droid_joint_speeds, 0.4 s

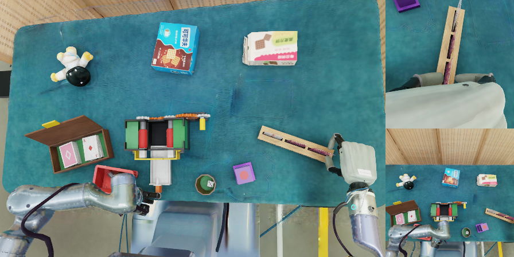R joints 19 -64 -3 -73 -74 59 25, 353 -497 99, 21 48 -85, 97 -19 14, 17, tips -4 98 109, -20 124 138, -25 92 89, -46 87 89, -60 89 72. L joints -78 -113 -49 -74 -79 94 23, 196 30 35, 26 -64 -72, -11 72 -68, 0, tips 19 96 101, 46 113 126, 43 85 81, 56 87 66, 71 88 55. Camera 342 -253 906, 10 19 -98, 1 -98 -19

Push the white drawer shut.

[0.00, 0.00, 0.00, 0.00, 0.00, 0.00, 0.00, 0.85, 0.000, 0.000, 0.000, 0.000, 0.000, 0.000, 0.000, 0.000, 0.000, 0.000, 0.000, 0.000, 0.000, 0.000, 0.000, -0.14, 0.03, -0.07, 0.51, -0.06, -0.02, 0.44, 1.00, 0.000, 0.000, 0.000, 0.000, 0.000, 0.000, 0.000, 0.000, 0.000, 0.000, 0.000, 0.000, 0.000, 0.000, 0.000]
